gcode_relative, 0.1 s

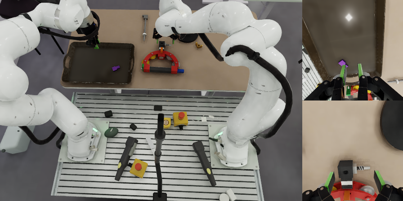R 527 -34 44, 0 0 -100, -1 -100 0, 88. L 415 337 151, 0 -9 -100, 100 -6 0, 29. Camera -313 9 1073, 41 2 -91, 4 -100 -1

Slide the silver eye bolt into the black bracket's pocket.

T1 G91 G1 X0.0 Y0.0 Z-4.4 A0.0 B0.0 C0.0 S87.6
T2 G91 G1 X0.0 Y0.0 Z0.0 A0.0 B0.0 C0.0 S29.3
